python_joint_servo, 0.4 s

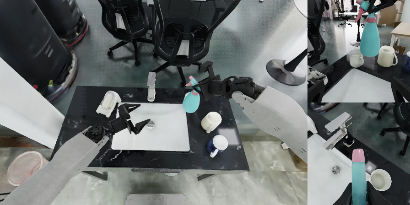R joints -23 -52 39 115 -59 -47 -7, 576 -141 288, 58 47 -66, 62 -78 -1, 20. L joints -4 44 -30 -104 34 -10 27, 483 94 207, 51 -86 -5, -86 -51 0, 88. Torso joints -101. Base. Head 0 58. Camera 158 59 814, 53 -2 -85, 0 -100 2
right.servo_j([-0.401, -0.914, 0.686, 2.005, -1.036, -0.813, -0.124])
right.gripper.move(0.020)
left.servo_j([-0.065, 0.768, -0.517, -1.813, 0.599, -0.174, 0.478])
left.gripper.move(0.088)
torso.move(-0.101)
base.move(0.000, 0.000, 0.000)
head.move(0.000, 1.019)

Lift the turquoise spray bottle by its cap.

right.servo_j([-0.467, -0.859, 0.792, 2.042, -1.089, -0.828, -0.247])
right.gripper.move(0.000)
left.gripper.move(0.090)
